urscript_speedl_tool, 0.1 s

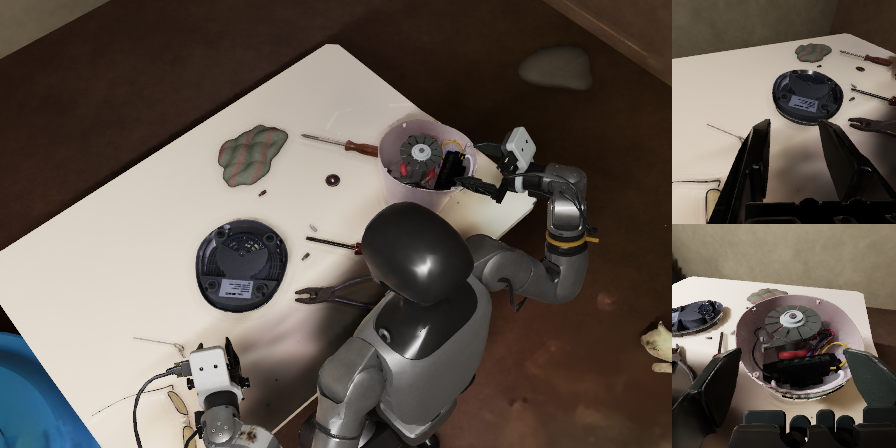R 237 1035 759, -84 29 46, 49 5 87, 82. L -189 1061 427, -21 31 93, 97 -4 24, 36. Camera 1210, 0 85 52, 100 0 0

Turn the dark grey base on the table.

speedl(in_tool([-0.001, 0.005, -0.015, -0.03, -0.01, 0.00]), a=5) # right
rq_move(0) # right
speedl(in_tool([-0.010, 0.022, 0.059, -0.18, -0.06, 0.04]), a=5) # left
rq_move(148) # left
